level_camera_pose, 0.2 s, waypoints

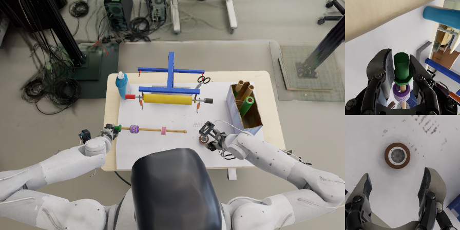R 196 1144 355, -40 85 35, 66 0 75, 75. L -284 1104 406, 5 70 71, 3 -71 70, 22. Camera 1213, 1 92 40, 100 -1 0
R549786339460585535566500575075 L429776352505570571503429570022

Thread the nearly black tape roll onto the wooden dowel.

R548789340460585536566499575076 L429776352505570571503429570000
